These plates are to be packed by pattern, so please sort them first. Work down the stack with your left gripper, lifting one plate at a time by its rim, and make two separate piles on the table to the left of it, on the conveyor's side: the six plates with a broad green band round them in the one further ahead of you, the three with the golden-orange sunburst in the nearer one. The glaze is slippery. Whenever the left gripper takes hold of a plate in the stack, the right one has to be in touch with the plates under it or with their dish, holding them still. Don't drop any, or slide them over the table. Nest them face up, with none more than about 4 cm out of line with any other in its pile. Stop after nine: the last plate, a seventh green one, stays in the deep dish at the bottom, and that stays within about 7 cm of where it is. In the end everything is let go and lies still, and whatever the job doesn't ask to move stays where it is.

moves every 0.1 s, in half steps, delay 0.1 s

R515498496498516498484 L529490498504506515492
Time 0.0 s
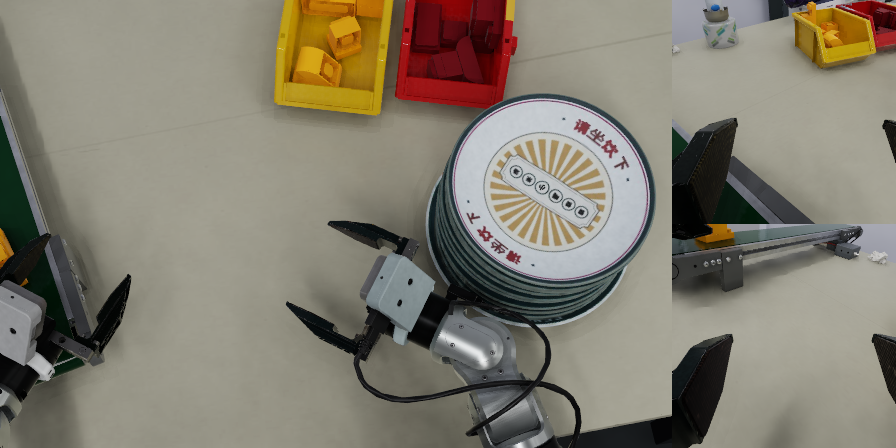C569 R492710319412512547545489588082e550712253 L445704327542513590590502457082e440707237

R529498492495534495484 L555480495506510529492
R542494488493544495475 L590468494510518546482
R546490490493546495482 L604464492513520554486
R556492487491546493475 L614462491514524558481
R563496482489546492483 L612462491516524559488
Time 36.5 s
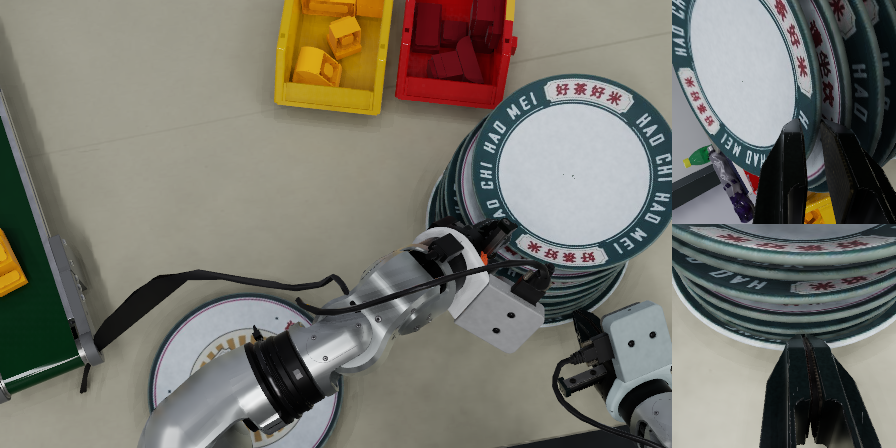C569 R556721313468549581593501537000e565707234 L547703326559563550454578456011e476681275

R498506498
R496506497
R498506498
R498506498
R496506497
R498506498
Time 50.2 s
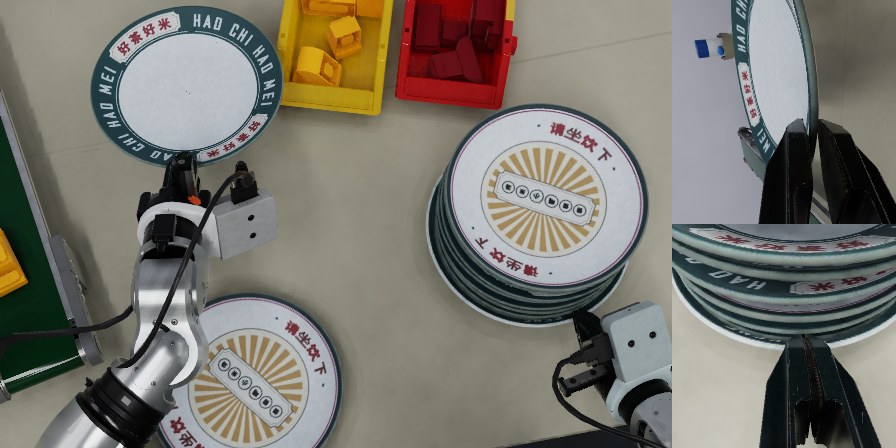C569 R556721313468549581593501537000e565707234 L467709352494546589507589455008e450694266

R496506497 L447592521500480502494
R496506497 L464576513500488502494
R498506498 L479564505500494502494
R498506498 L492546501
R496506497 L500538500
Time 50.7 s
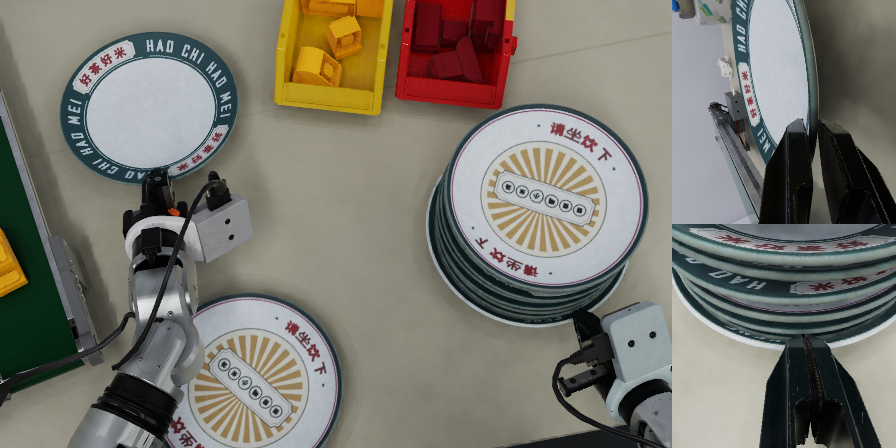C569 R556721313468549581593501537000e565707234 L459724355485545588512589456008e454698265

R498506498 L500524498499502504514
R498506498 L500514498497502504514
R496506497 L503510496496502501510
R498506498 L503512494494502501500
R498506498 L505510497494502501500
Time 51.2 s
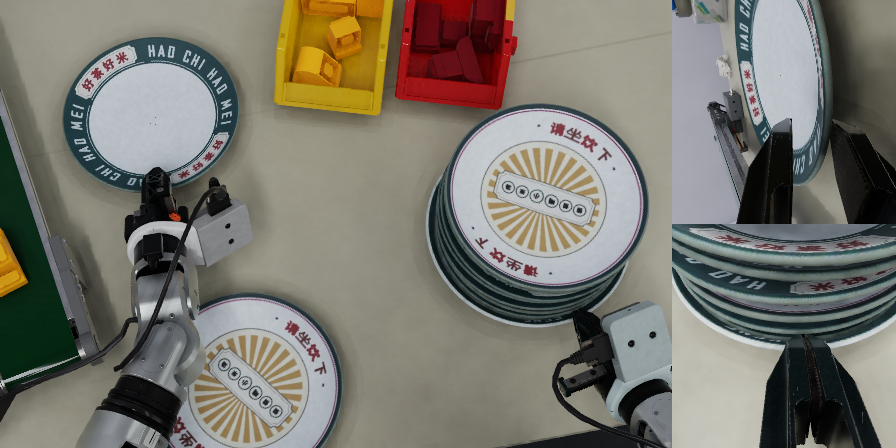C569 R556721313468549581593501537000e565707234 L459726355485543589511590458020e456699265

R496506497 L505512495494502501500
R498506498 L503510496
R498506498 L503508496
R498506498 L500506498
R498506498
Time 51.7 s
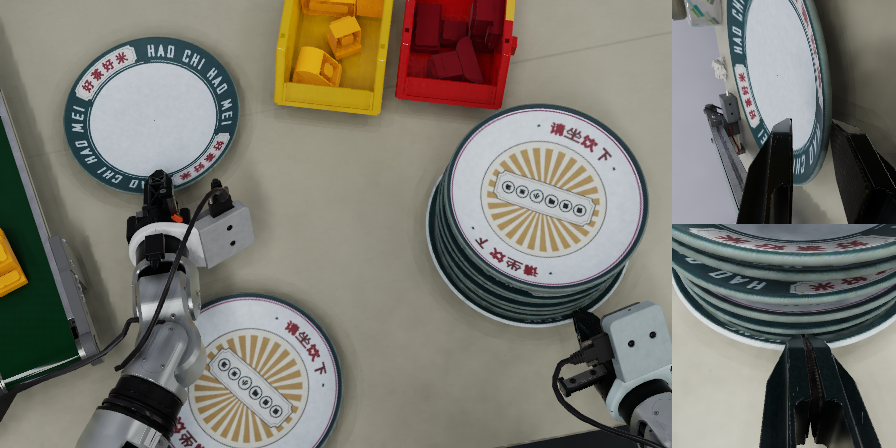C569 R556721313468549581593501537000e565707234 L459727355485545588510589456020e455699265

R498506498
R498506498
R498506498
R498506498
R498506498
R498506498
R498506498
R498506498
R498506498
R498506498
R498506498 L504498488
R498506498 L505496476
R498506498 L511488463
R498506498 L514476459
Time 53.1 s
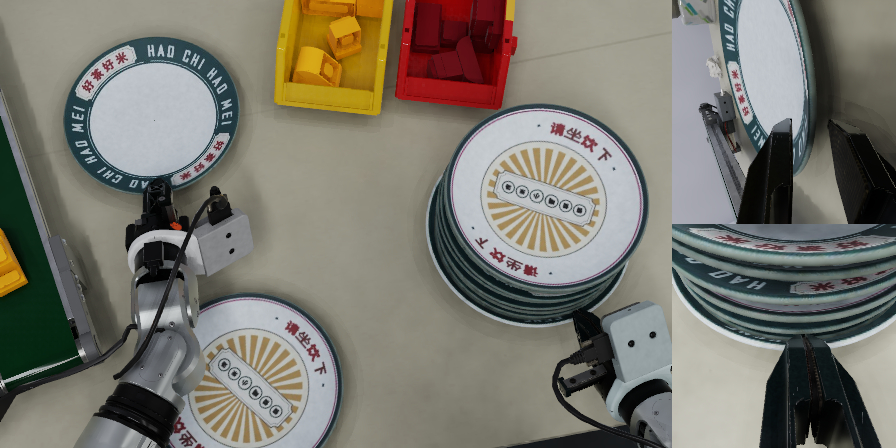C569 R556721313468549581593501537000e565707234 L459727351486547587511588455020e453700263

R498506498 L531454464504510501500
R496506497 L550438472504516501500
R498506498 L575434470502526500500
R498506498 L594438464500534500500
R496506497 L619442454502544500500
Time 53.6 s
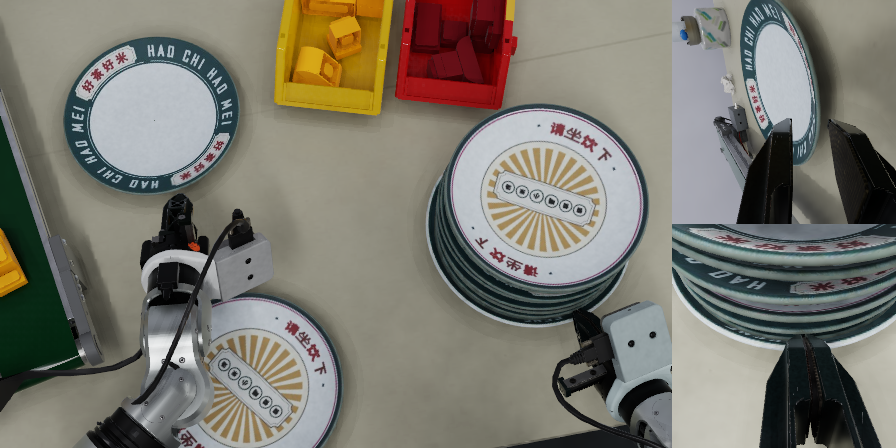C569 R556721313468549581593501537000e565707234 L471717344498547588504588453020e449700260

R498506498 L636448448500550500500
R498506498 L645452443500552500500
R496506497 L645454443500554498500
R498506498 L643456441500554498500
R498506498 L643458441498554500500
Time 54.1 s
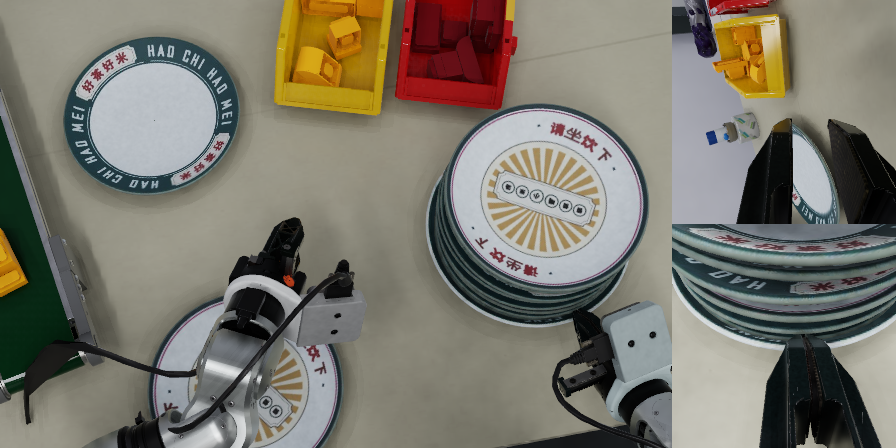C569 R556721313468549581593501537000e565707234 L504707330531548582485588454020e452697264

R496506497 L641456440498552500500
R498506498 L639458440496552499500
R498506498 L612464451496542499500
R498506498 L592472462496534501500
R498506498 L560492490496518499500
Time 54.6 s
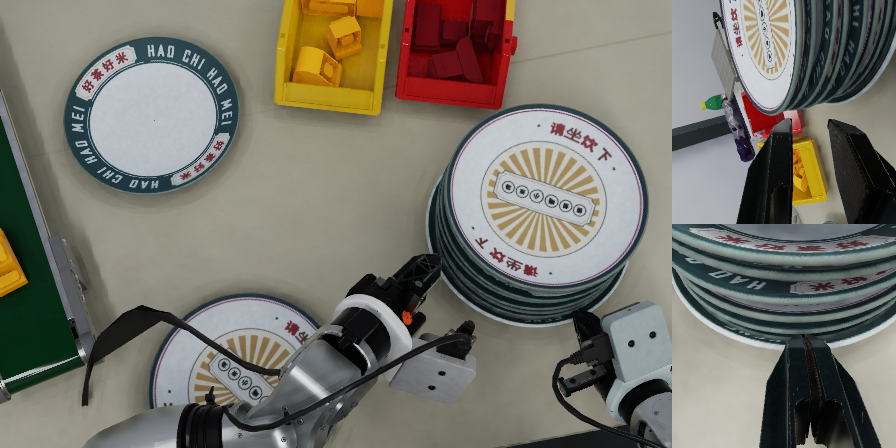C569 R556721313468549581593501537000e565707234 L533698317558549565468587462020e461693270

R498506498 L543508508498510500500
R498506498 L525510511
R498506498 L511502510
R498506498 L504496503
R498506498 L504492503
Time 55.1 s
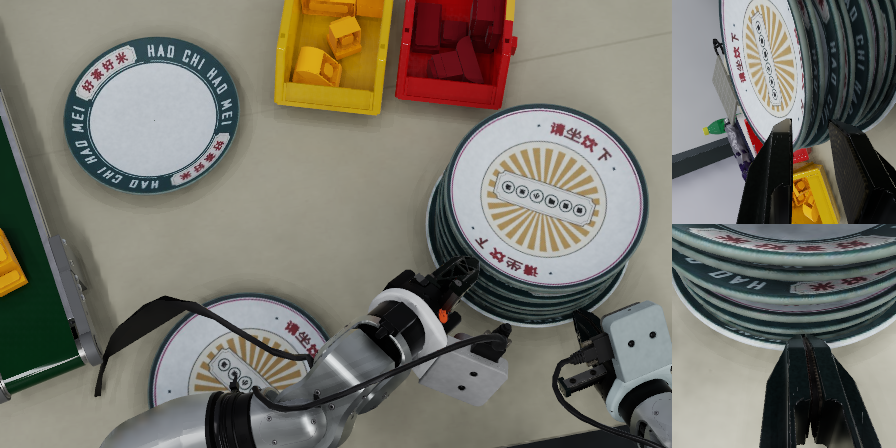C569 R556721313468549581593501537000e565707234 L539700317560551561465586463020e465692272

R498506498 L504492501
R498506498 L504492501
R498506498 L502494502
R498506498 L500494502
R496506497 L500496502
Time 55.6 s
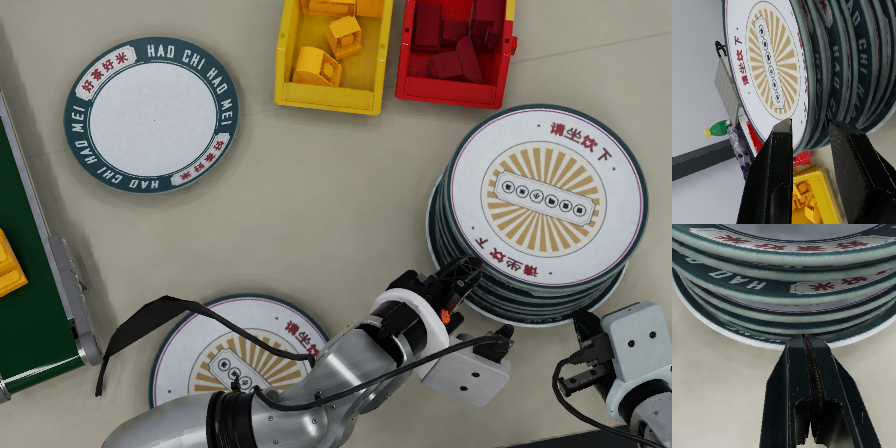C569 R556721313468549581593501537000e565707234 L539699317561550561466587463020e466691272

R498506498
R498506498
R496506497
R498506498
R498506498 L503506505493500505500
R496506497 L509510509486498512500
R498506498 L511510512488500511500
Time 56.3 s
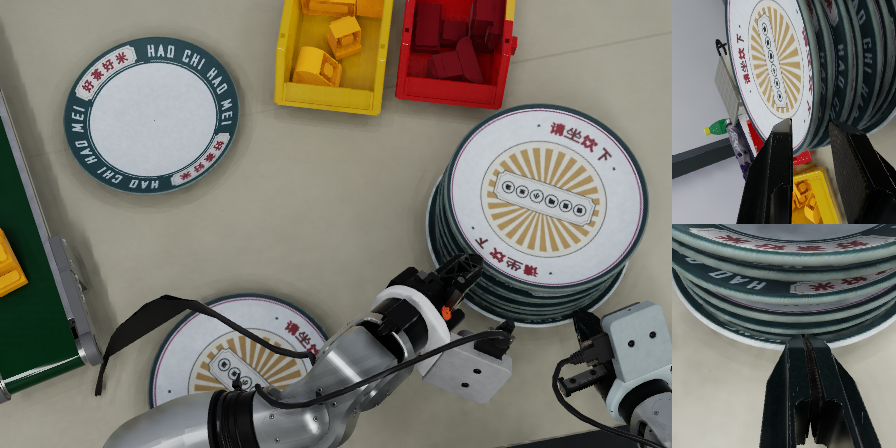C569 R556721313468549581593501537000e565707234 L540700318560553560465585460020e467691272

R498506498 L507512511493500507500
R498506498 L505512509
R498506498 L507506509
R498506498 L507502505
R498506498 L507502505
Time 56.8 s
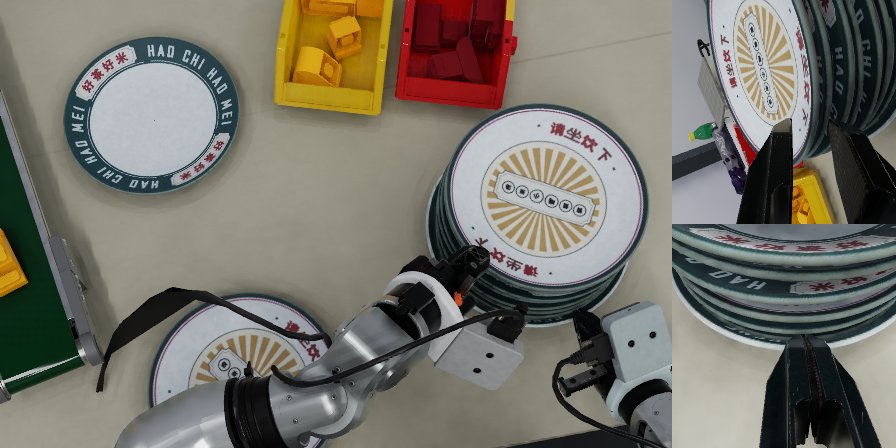C569 R556721313468549581593501537000e565707234 L541702320558557559463582457020e470689273

R498506498 L505502505
R498506498 L508504503
R498506498 L508504503
R498506498 L508504503
R498506498 L507504505
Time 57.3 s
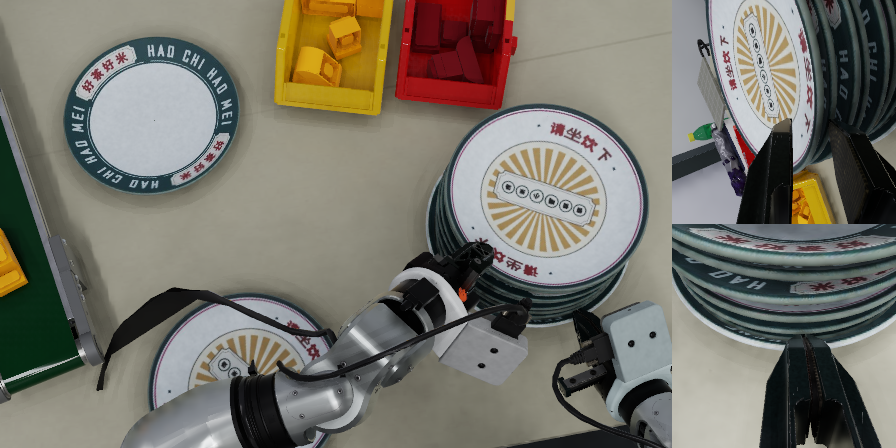C569 R556721313468549581593501537000e565707234 L542703321558556559463582457020e471689273

R498506498 L507504505
R498506498 L508504503
R498506498 L508504503
R498506498 L504504501500502502481
R498506498 L502504498500502502481
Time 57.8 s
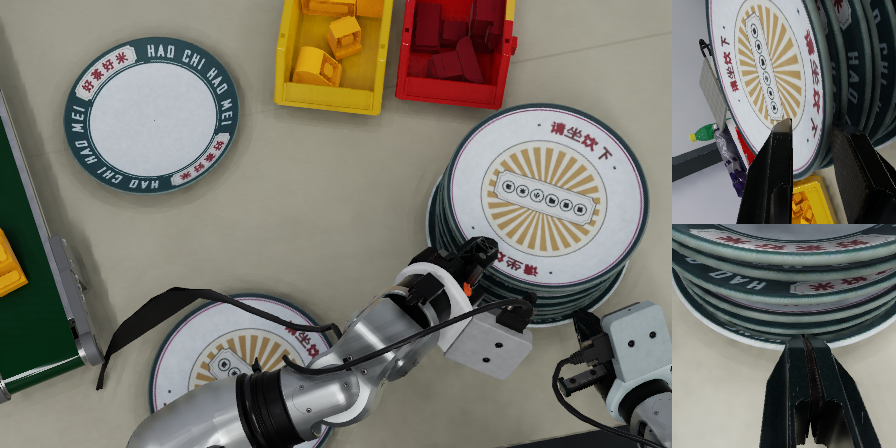C569 R556721313468549581593501537000e565707234 L543704322558556559463582457009e472689273

R498506498 L502500498502502500492
R498506498 L502500498502502500495
R498506498 L502500498502502500495
R498506498 L502500498500502500495
R498506498 L499486494502502500495
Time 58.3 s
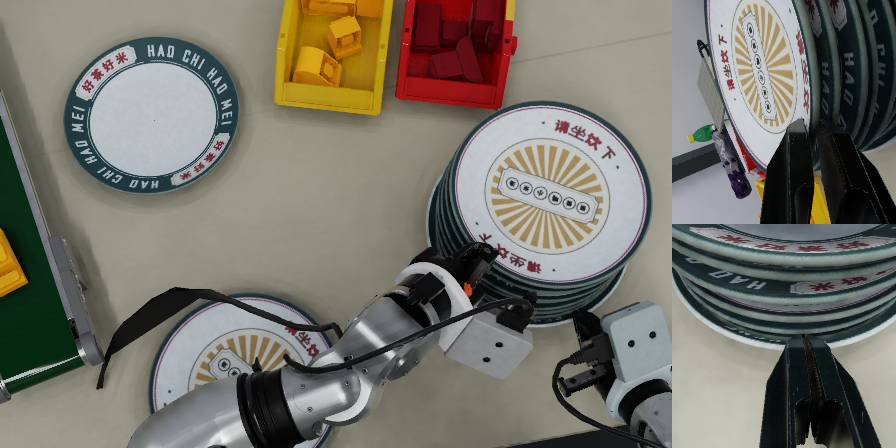C569 R556721313468549581593501537000e565707234 L543704322558556559463583458007e471689273

R498506498 L495472491502500498495
R498506498 L490462485505500495495
R498506498 L488454486509500491495
R498506498 L491456491512500489495
R498506498 L494466497509498491495
